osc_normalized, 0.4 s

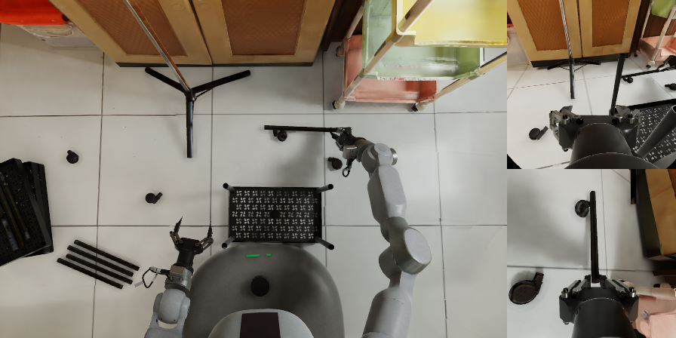R 651 -275 55, 48 34 -81, 86 0 51, 17. L 308 221 235, 81 -12 -57, -16 -99 -2, 97. Camera 350 -3 1492, 10 2 -99, 0 -100 -2

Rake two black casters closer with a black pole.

[-0.300, 0.001, 0.015, -0.003, -0.130, 0.467, 1.00, 0.000, 0.000, 0.000, 0.000, 0.000, 0.000, -1.00]
